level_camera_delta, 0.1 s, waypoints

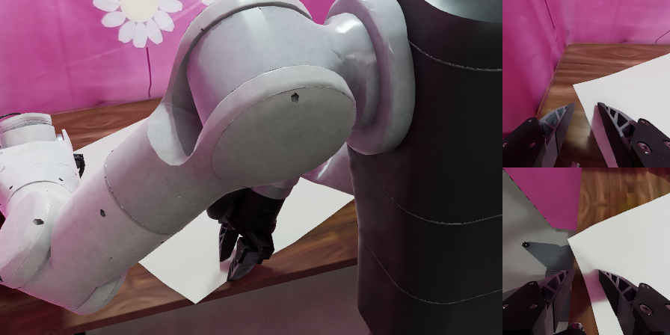R -30 680 656, -36 93 -12, -34 -1 94, 39. L -383 684 877, -25 69 68, 94 0 34, 39. Camera 704, 0 60 80, 100 0 0

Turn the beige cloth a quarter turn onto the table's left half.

R500504497499500500501 L502504502500500500501
